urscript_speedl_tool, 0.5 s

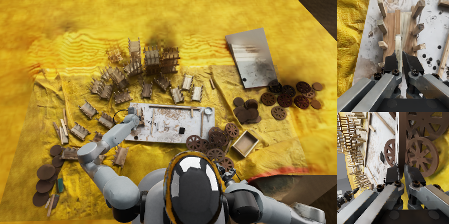R 338 1342 163, -28 56 78, 26 83 -50, 8. L -254 1387 516, -6 91 42, 99 0 14, 9. Camera 1806, 0 93 38, 100 0 0

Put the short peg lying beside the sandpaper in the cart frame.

speedl(in_tool([0.072, 0.159, -0.076, -0.03, 0.32, 0.18]), a=5) # right
rq_move(255) # right
speedl(in_tool([0.000, 0.000, 0.000, 0.00, -0.01, 0.00]), a=5) # left
rq_move(255) # left
